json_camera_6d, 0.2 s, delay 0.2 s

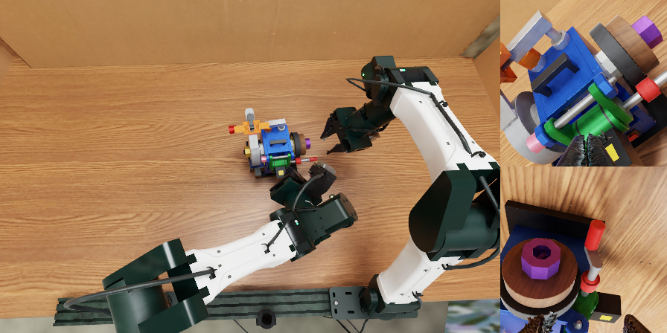R 194 -56 703, -45 36 82, 31 92 -23, 33. L 96 14 678, -6 -66 75, 77 45 45, 0. Camera 785, 1 -37 -93
{"right": {"position": [0.194, -0.056, 0.703], "rotation": [0.835, -0.152, 0.528, 0.314, 0.921, -0.231], "gripper": 0.033}, "left": {"position": [0.096, 0.014, 0.678], "rotation": [0.636, -0.606, -0.478, 0.769, 0.450, 0.453], "gripper": 0.000}}

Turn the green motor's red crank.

{"right": {"position": [0.204, -0.047, 0.715], "rotation": [0.849, 0.005, 0.528, 0.194, 0.927, -0.322], "gripper": 0.035}, "left": {"position": [0.088, 0.024, 0.690], "rotation": [0.661, -0.598, -0.453, 0.740, 0.424, 0.522], "gripper": 0.000}}
